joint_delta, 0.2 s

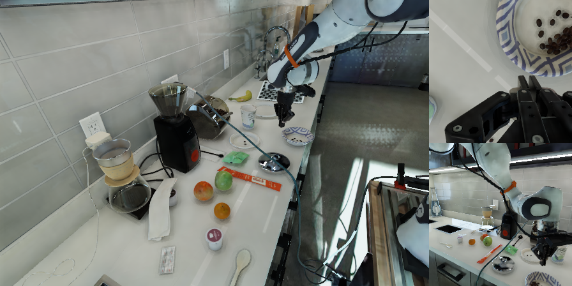R joints -25 29 -15 -112 14 141 -96, 485 -396 86, 3 0 -100, -73 69 -3, 8. Camera 303 535 593, 43 -72 -54, -88 -47 -7

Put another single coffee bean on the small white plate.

R528528500552485464558492
